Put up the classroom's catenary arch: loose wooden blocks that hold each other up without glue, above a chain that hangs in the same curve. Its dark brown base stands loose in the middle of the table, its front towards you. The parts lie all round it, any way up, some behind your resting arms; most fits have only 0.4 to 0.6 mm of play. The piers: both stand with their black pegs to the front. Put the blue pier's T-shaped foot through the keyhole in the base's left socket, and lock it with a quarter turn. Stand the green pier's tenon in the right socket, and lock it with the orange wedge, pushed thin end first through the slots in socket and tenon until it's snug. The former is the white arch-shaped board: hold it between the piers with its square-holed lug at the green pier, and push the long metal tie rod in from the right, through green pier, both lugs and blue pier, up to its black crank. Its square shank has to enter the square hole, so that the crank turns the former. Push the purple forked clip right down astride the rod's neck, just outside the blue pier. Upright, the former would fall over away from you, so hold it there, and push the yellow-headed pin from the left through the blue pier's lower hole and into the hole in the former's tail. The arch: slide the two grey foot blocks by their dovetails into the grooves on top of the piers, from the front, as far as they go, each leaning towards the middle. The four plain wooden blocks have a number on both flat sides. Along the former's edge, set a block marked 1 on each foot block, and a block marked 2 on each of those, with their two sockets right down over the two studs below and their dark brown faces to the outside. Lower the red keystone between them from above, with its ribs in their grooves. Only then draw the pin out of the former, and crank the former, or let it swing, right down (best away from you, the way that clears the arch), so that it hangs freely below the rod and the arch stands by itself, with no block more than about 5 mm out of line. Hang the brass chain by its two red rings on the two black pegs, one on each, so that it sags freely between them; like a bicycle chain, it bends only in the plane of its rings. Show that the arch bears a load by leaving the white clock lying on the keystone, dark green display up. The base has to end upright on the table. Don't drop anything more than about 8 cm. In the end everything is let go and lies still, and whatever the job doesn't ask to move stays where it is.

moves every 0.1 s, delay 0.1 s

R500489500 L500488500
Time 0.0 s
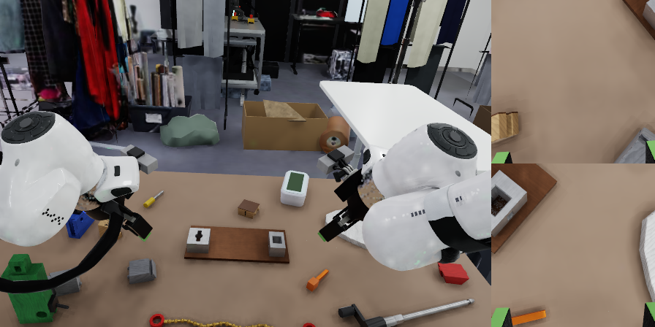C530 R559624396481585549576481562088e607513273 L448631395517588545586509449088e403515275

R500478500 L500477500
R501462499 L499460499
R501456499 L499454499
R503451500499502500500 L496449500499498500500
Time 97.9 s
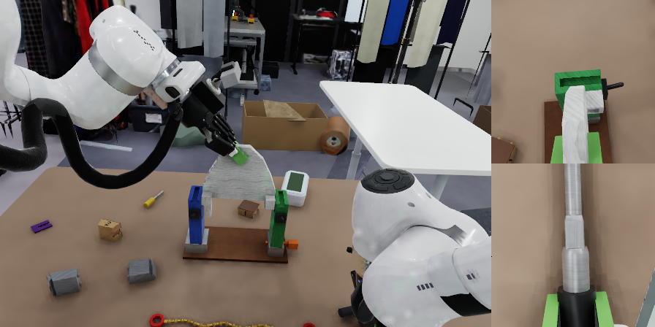C530 R574649354521597507529500404026e602514265 L507590405569572498499498400015e414519298

L501504500
L501505500
L502507501
L502507501
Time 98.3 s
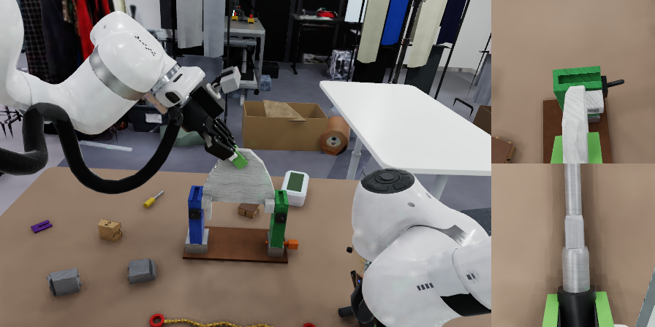C530 R574649354521597507529500404026e602514265 L507592405570572498499498400015e414519298

L502505501
L501502500
hold
hold
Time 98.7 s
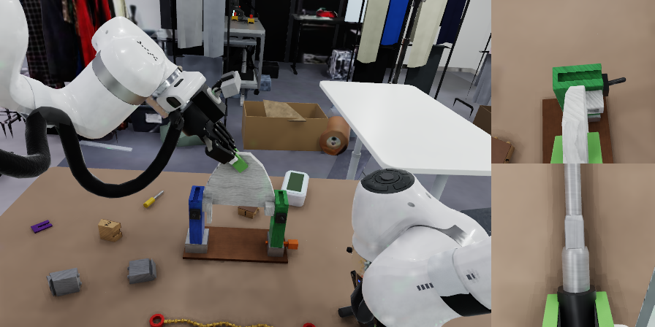C530 R574649354521597507529500404026e602514265 L507594405569572498499498400015e415519299

hold
hold
hold
hold
hold
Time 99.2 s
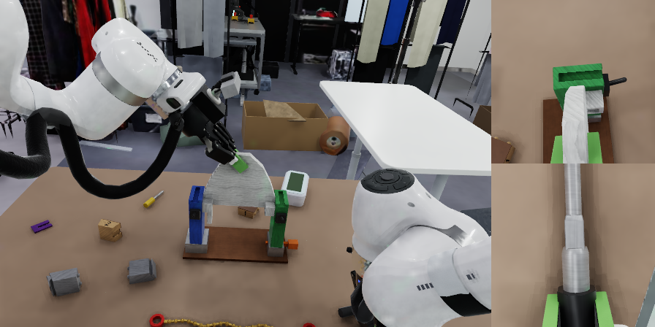C530 R574649354521597507529500404026e602514264 L507594405570572498499498400015e415519299

hold
R500488500
R500476500
R500460506498496501490
R501455511497492502490
R503464522494487503490
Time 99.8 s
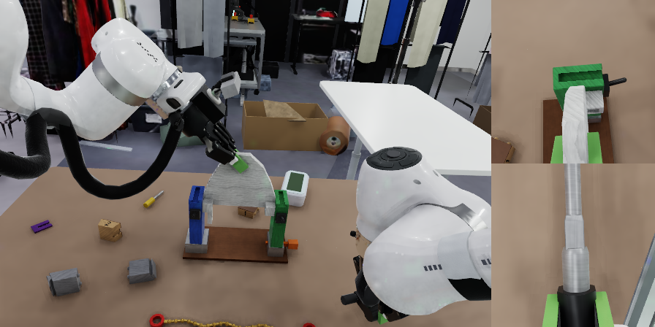C530 R574638356520598507533500405026e605515259 L507594405570572498499498400015e415519299

R504474527493483503490
R503483531493482504490
R503484532494482505490
R503486530494482505490
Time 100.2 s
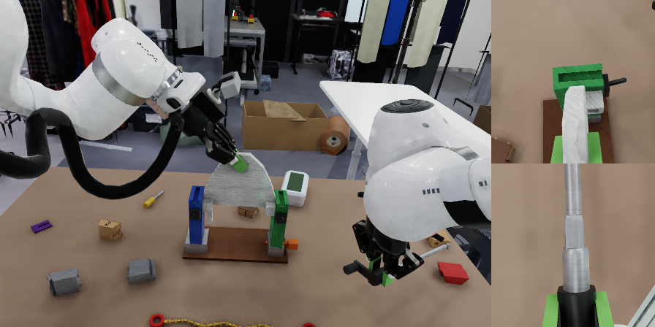C530 R575628367514599503555494417026e607514264 L507594405570572498499498400015e415519299

R503488530494482505490
R503490528495482505490
R503490525496482505490
R503490520497481506490
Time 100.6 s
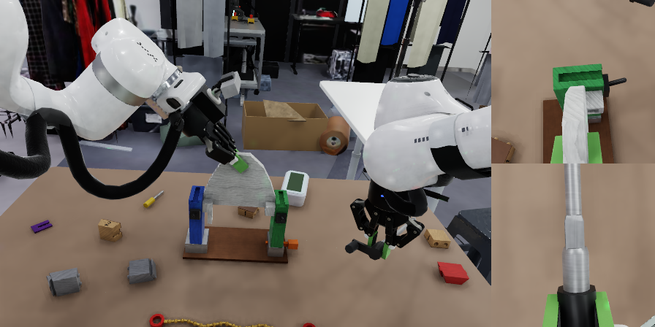C530 R578624379508600499575493435026e606513275 L507594405570572498499498400015e415519299

R504491519497481506490
R505493517497482506490
R505494516497482506490
R504493513498481506490
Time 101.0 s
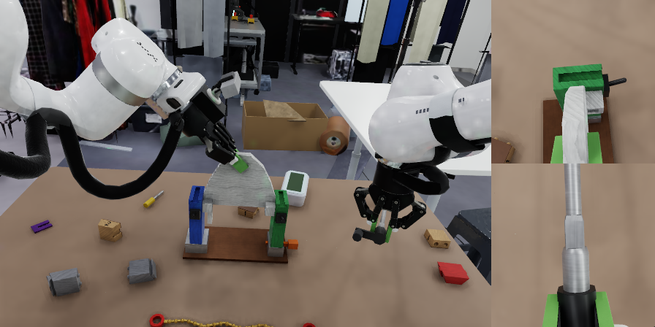C530 R580621387501600496591497458026e607513281 L507594405570571498499498400015e415519299

R505493512499481506490
R505494510499481506490
R505495510499481506490
R506496509500481506490
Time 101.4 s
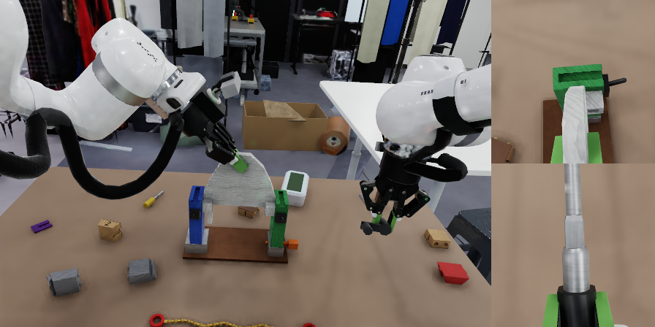C530 R583619392495600494599504485026e607513284 L507594405570571498499498400015e415519299

R506495508501481506490
R506496506501481506490
R506496507501481506490
R506496506502482506490
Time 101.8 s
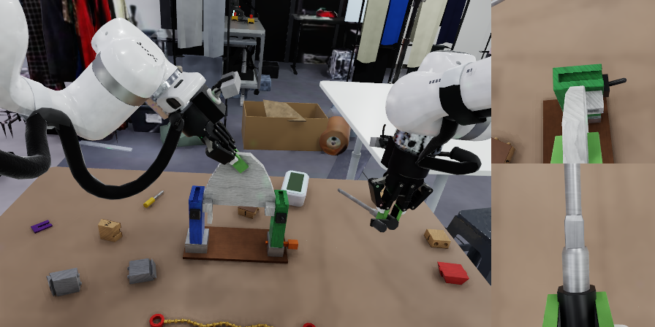C530 R586618395489599492598512514026e608514287 L507594405570571498499498400015e415519299

R506496505502482506490
R506496504503481505490
R507497504503481505490
R507497504504481505490
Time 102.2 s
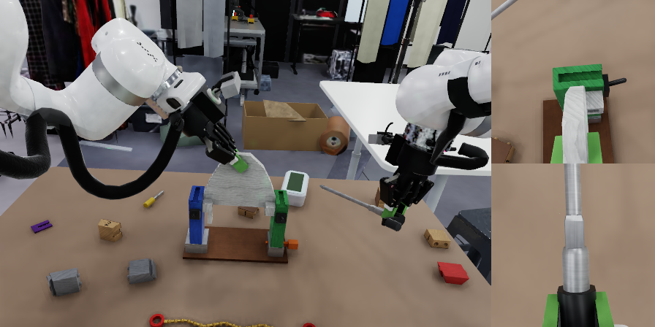C530 R590617397485599492590517540026e608514288 L507594405570571498499498400015e415519299

R507497503504481506490
R507497503504482505490
R507497502505482505490
R506497502505481504490
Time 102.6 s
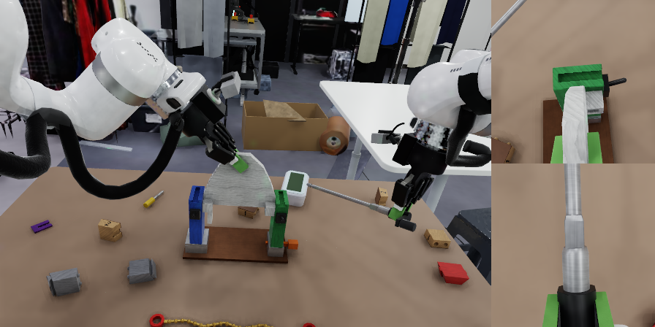C530 R593616398481598493574519564026e609514288 L507594405570571498499498400015e415519299

R506497502506481504490
R507498502506482504490
R507498502506482504490
R506498502506482504490
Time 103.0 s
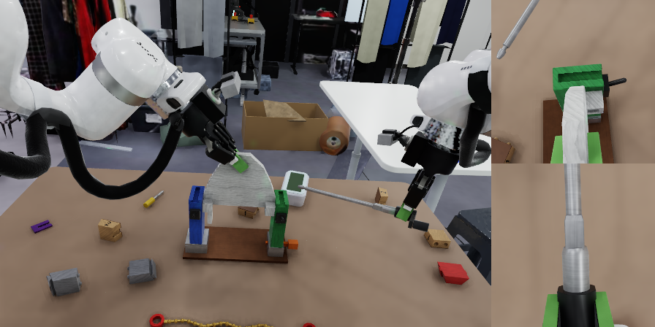C530 R597616399478597495553516584026e610514288 L507594405570571498499498400015e415519299

R505498503507482503490
R505498503507482503490
R506498502507482503490
R504499502507482503490
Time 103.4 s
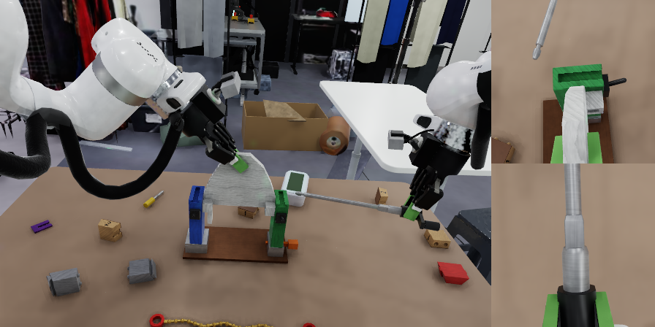C530 R600616400476597497527510596026e611514287 L507594405570571498499498400015e415519299

R503500502508482502490
R497502502506488502490
R494502501503494501490
R492503501502496501490
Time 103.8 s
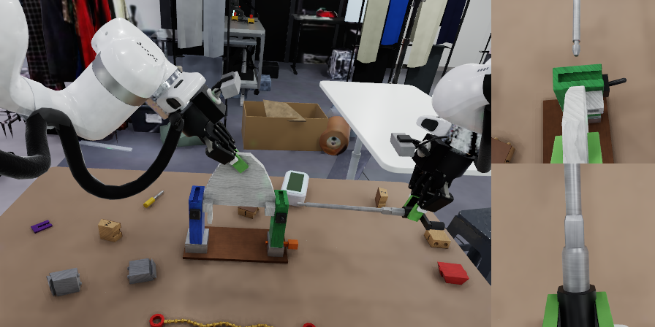C530 R601617400474597500507502600026e612514286 L507594405570571498499498400015e415519299

R493503501502496501490
R493504501502497501490
R494503502502497501490
R495501502
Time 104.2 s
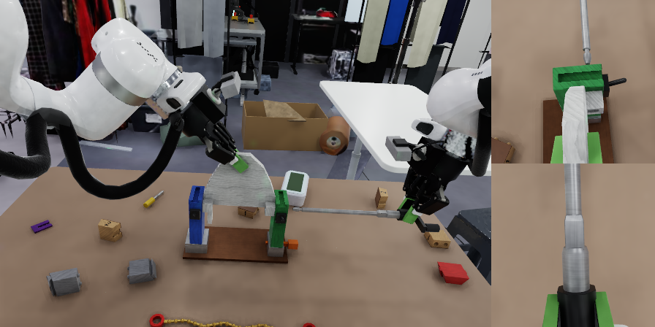C530 R598618400474597500502500600026e611514287 L507594405570571498499498400015e415519299

R498499501
R499498501
R499498501
R499498501
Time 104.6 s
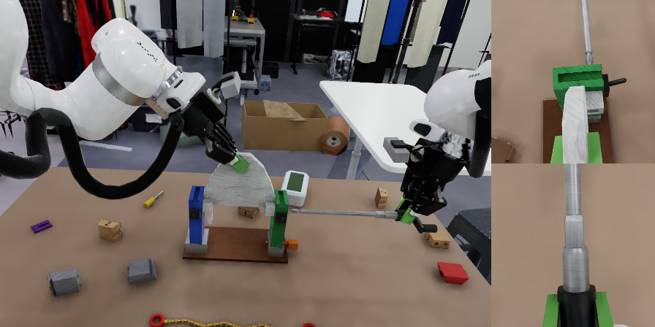C530 R598619401474597501501500600026e611514287 L507594405570571498499498400015e415519299

hold
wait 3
R499500500
R498500500499501500490
R496500500
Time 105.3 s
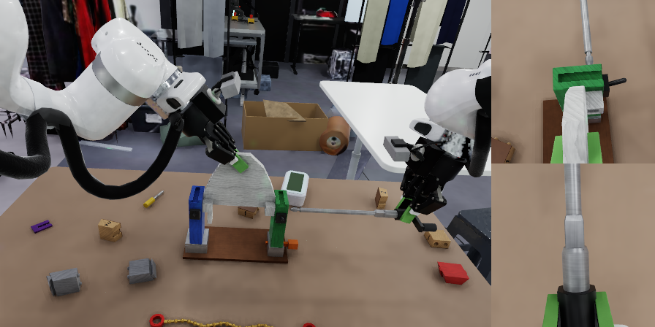C530 R597618401473596501501499600026e611514287 L507594405570571498499498400015e415519299

R494500500
R491500500
R490500500
R492500501
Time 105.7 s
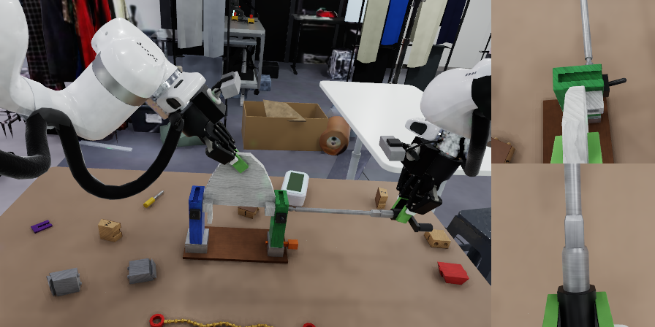C530 R594618401473596500501500600026e611514287 L507594405570571498499498400015e415519299

R494500501
R494500501
R492500501
R492500501
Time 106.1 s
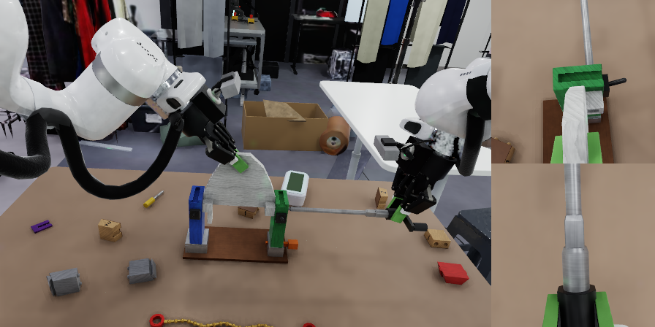C530 R592618401473596500501500600026e611514287 L507594405570571498499498400015e415519299

R495501501
R498501501
hold
hold
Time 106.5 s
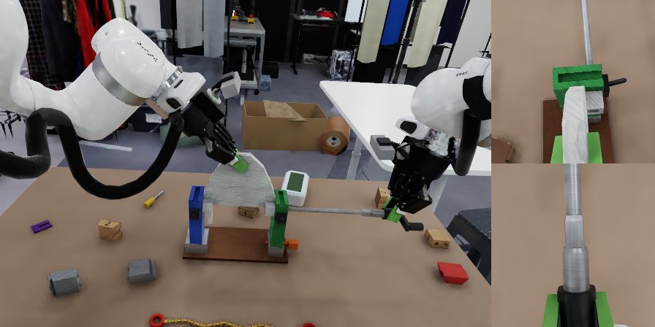C530 R590618401473596500502500600026e610514287 L507594405570571498499498400015e415519299

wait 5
R498500500
R496500500
R494500500
R493500501
R491500501
R489500500
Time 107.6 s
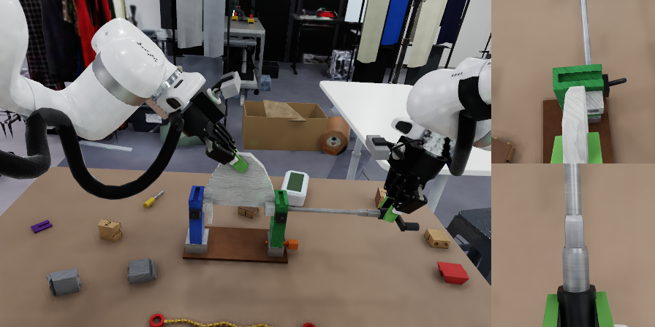C530 R587618401473596500502500600026e610514287 L507594405570571498499498400015e415519299

R485500500
R482499500
R475500500
R471500500
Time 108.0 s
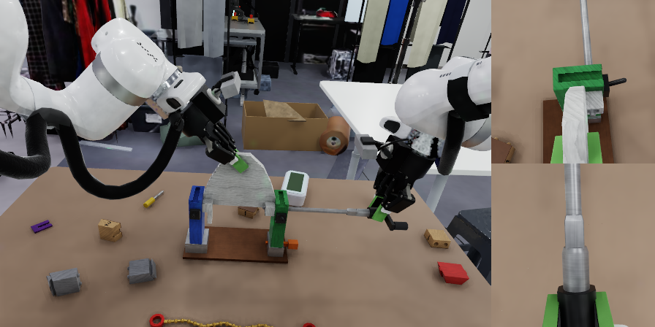C530 R581618401473596500502500600026e609514288 L507594405570571498499498400015e415519299

R466500501
R469500501
R480500501
R485500500
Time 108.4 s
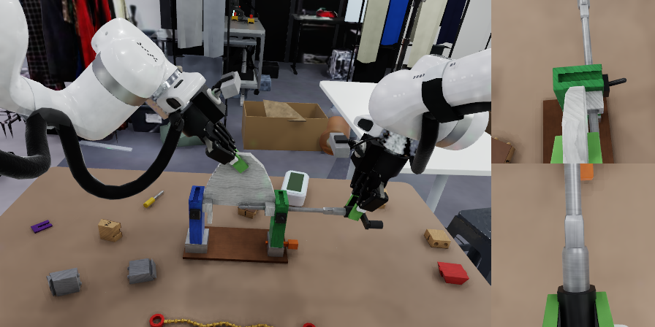C530 R568618401474596500502500600026e606514289 L507594405570571498499498400015e415519299

R485499500
R482499500
R487500501
R492500501
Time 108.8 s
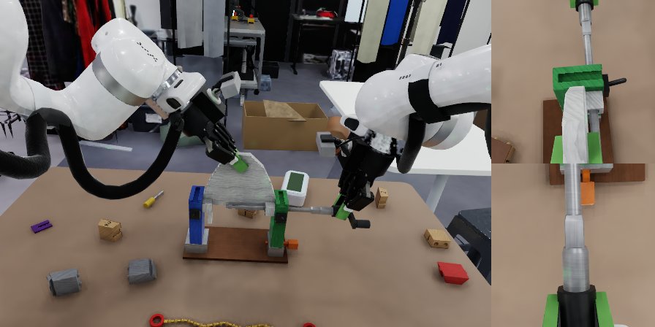C530 R561618401474596500502500600026e605514290 L507594405570571498499498400015e415519299

R492500500
R491500500
R492500500
R495500501
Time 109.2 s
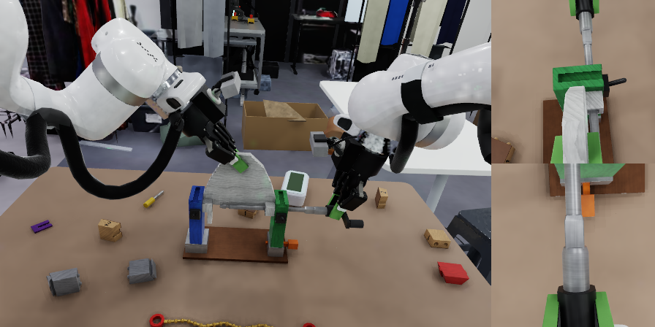C530 R558618401474596500502500600026e604514291 L507594405570571498499498400015e415519299

R495500500
R494500500
R495500500
R498500500
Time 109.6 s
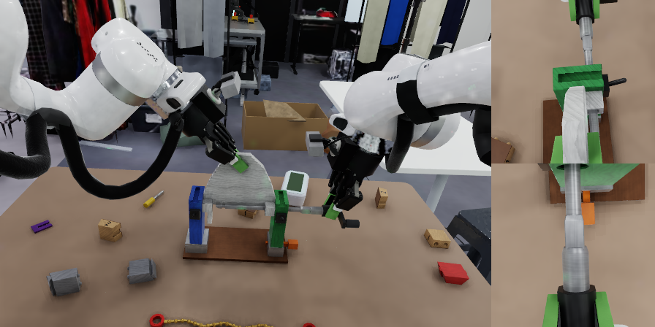C530 R556618401474596500502500600026e604514292 L507594405570571498499498400015e415519299

hold
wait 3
R499500500500499500490
R498500500
R496499500
